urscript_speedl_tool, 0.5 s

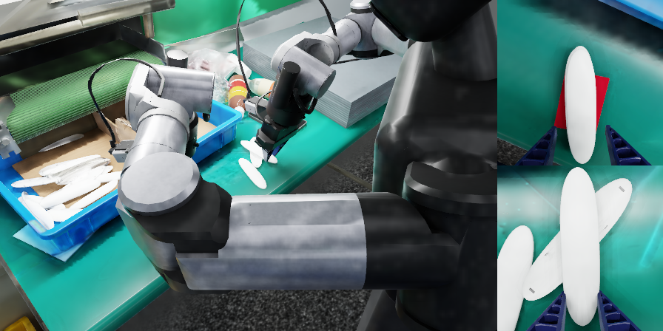R 57 607 747, -23 94 24, 70 -1 71, 28. L -160 558 524, -20 98 5, 28 1 96, 44. Camera 625, 0 65 76, 100 0 0

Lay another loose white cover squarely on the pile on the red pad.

speedl(in_tool([0.000, 0.000, 0.000, 0.00, 0.00, -0.01]), a=5) # right
rq_move(210) # right
speedl(in_tool([0.006, 0.000, -0.030, 0.00, 0.00, 0.00]), a=5) # left
rq_move(145) # left
